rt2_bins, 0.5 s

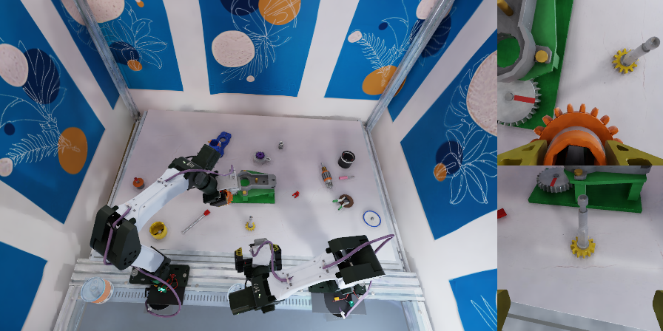R 72 -19 113, 86 17 -48, 18 -98 -2, 93. L 248 101 157, 10 -45 -89, -98 -19 -1, 35. Camera -165 18 991, 55 0 -84, 4 -100 3

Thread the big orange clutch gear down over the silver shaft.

0 128 128 128 128 128 128 0 110 107 138 127 127 98 196
